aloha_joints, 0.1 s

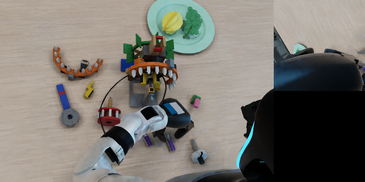R joints -80 -108 69 -39 -110 -44 -57, 198 -195 183, 57 -23 -79, -68 41 -61, 22, tips -33 70 132, -34 98 125, -59 42 53. L joints -40 19 -43 16 52 -22 -15, 188 -32 26, -48 -12 -87, 24 -97 0, 24, tips 25 67 118, 25 100 120, 54 44 49. Camera 6 210 728, 41 -20 -89, -6 -98 19
[-0.706, 0.330, -0.748, 0.288, 0.909, -0.383, -0.266, 0.26, 0.025, 0.067, 0.118, 0.025, 0.100, 0.120, 0.054, 0.044, 0.049, -1.399, -1.886, 1.198, -0.685, -1.916, -0.775, -0.991, 0.23, -0.033, 0.070, 0.132, -0.034, 0.098, 0.125, -0.059, 0.042, 0.053]

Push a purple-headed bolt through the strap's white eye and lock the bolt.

[-0.694, 0.320, -0.766, 0.324, 0.934, -0.390, -0.225, 0.24, 0.025, 0.068, 0.118, 0.025, 0.099, 0.120, 0.054, 0.044, 0.049, -1.399, -1.886, 1.198, -0.685, -1.916, -0.775, -0.991, 0.29, -0.033, 0.071, 0.132, -0.034, 0.098, 0.125, -0.059, 0.042, 0.053]
